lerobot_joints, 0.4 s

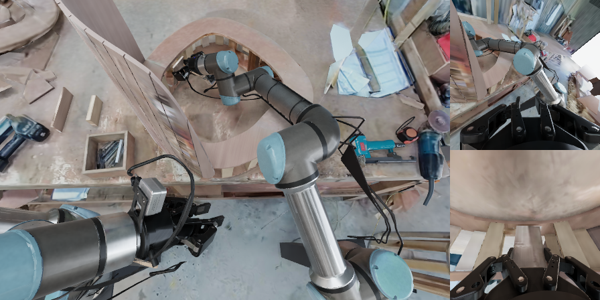R joints 112 -25 51 -165 -62 -22, 809 164 104, 44 69 -58, -84 54 0, 74. L joints -9 -123 125 -135 -71 -236, 152 16 407, 21 -69 -69, -64 -63 44, 40. Camera 115 -3 873, 36 -3 -93, -4 -100 2
{"right_j1.pos": 112.4, "right_j2.pos": -24.5, "right_j3.pos": 50.7, "right_j4.pos": -165.4, "right_j5.pos": -62.2, "right_j6.pos": -21.8, "right_grip.pos": 85, "left_j1.pos": -9.0, "left_j2.pos": -123.1, "left_j3.pos": 124.9, "left_j4.pos": -135.1, "left_j5.pos": -71.4, "left_j6.pos": -235.9, "left_grip.pos": 45}

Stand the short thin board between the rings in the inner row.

{"right_j1.pos": 112.8, "right_j2.pos": -22.3, "right_j3.pos": 47.8, "right_j4.pos": -166.2, "right_j5.pos": -62.0, "right_j6.pos": -21.0, "right_grip.pos": 38, "left_j1.pos": -9.0, "left_j2.pos": -123.1, "left_j3.pos": 124.9, "left_j4.pos": -135.1, "left_j5.pos": -71.4, "left_j6.pos": -235.9, "left_grip.pos": 46}
